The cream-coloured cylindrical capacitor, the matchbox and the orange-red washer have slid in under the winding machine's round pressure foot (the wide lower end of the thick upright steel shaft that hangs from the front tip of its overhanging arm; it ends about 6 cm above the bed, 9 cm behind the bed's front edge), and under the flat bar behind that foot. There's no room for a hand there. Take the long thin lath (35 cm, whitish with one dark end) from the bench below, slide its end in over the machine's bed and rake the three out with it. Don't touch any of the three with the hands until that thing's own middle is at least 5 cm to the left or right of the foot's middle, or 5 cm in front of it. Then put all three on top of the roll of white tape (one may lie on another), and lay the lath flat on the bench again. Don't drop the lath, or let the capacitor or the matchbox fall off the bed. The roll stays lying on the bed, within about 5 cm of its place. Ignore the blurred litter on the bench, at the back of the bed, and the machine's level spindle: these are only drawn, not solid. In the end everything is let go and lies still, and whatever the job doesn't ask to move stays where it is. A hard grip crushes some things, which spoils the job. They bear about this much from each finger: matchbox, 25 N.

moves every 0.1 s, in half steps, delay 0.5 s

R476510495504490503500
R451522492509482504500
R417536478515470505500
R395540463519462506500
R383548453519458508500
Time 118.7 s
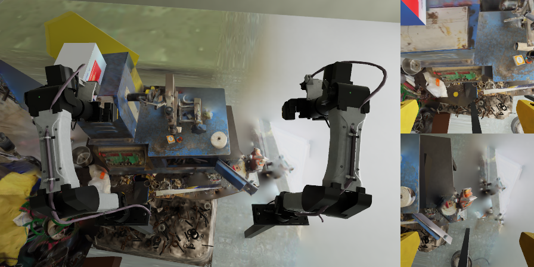C560 R585658363497589545600502502094 L410657361502589546600499499094

R378554454517456509500
R377560454515456509500
R377560454515456509500
R377560452514458511500
R379560452514458511500
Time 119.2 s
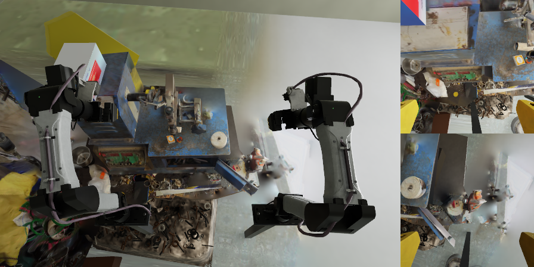C560 R571668359487586549598502521094 L410657361502589546600499499094

R381564453514458511500
R380568455514458513500
R386576456512458512495
R390584456508458512495
R398598458506458509491
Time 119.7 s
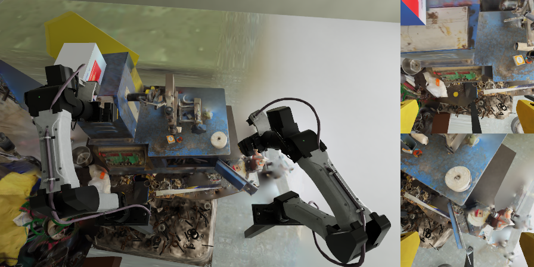C560 R542682349463579549582503557094 L410657361502589546600499499094

R402604459505458507493
R410612458505456507488
R416620461505456507491
R428632464501458504486
R436638463500458502490
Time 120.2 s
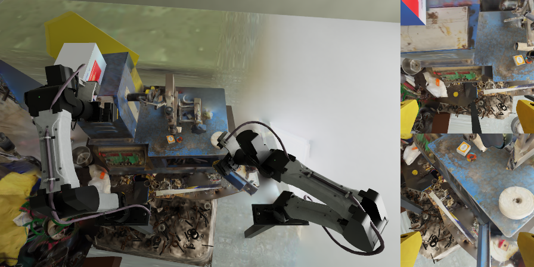C560 R516698341439568541558502582088 L410657361502589546600499499094

R441642466498460502486
R443644467498460502490
R443642471498462502488
R432632481501462506492
R431628491502466509493
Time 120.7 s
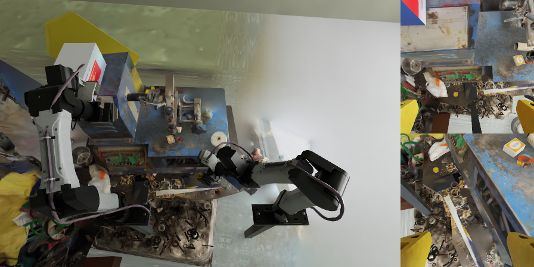C560 R496723337425560527534500594069 L410657361502589546600499499094

R438632494503468507500
R445626498503472507500
R451616503503476507500
R458586506505482507500
R466562508505486507500
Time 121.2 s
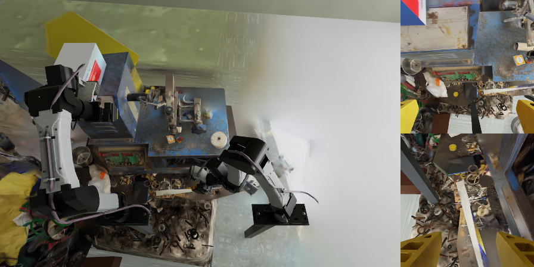C560 R486756333421561509513502599049 L410657361502589546600499499094

R477528506503490507500
R483508503501494504500
R488500500501494504500
R490500500
R489498502
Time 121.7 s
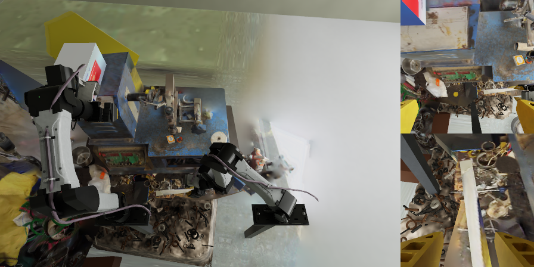C560 R478782333421561498500502600047 L410657361502589546600499499094

R492500500
R494502499
hold
hold
hold
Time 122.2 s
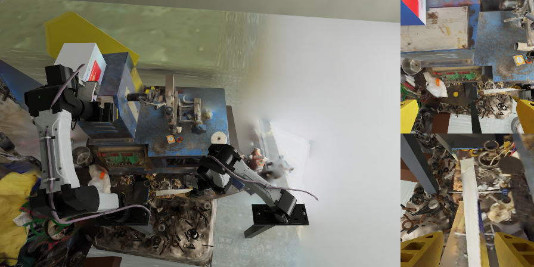C560 R477785333420560497497501600047 L410657361502589546600499499094

hold
hold
hold
R480504500498496498500
R458508498498490498500
